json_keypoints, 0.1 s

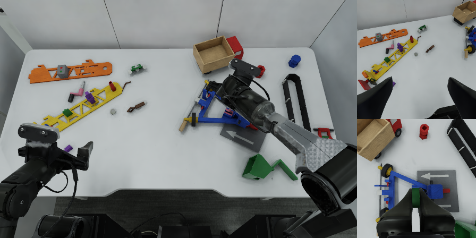R 377 -160 165, 44 -23 -87, -47 -89 0, 6. L 195 272 258, 70 -11 -71, -19 -98 -3, 90. Camera 2 -3 847, 40 2 -92, 1 -100 -2
{"right": {"points": [324.8, -132.8, 269.1, 383.6, -148.5, 164.8, 371.4, -171.7, 164.7]}, "left": {"points": [111.7, 284.8, 343.7, 185.0, 218.0, 256.6, 205.4, 325.7, 260.3]}}

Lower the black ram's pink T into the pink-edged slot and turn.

{"right": {"points": [325.0, -131.4, 268.8, 382.2, -150.3, 164.6, 372.8, -167.9, 164.5]}, "left": {"points": [111.7, 284.9, 343.6, 184.9, 218.0, 256.7, 205.4, 325.6, 260.3]}}
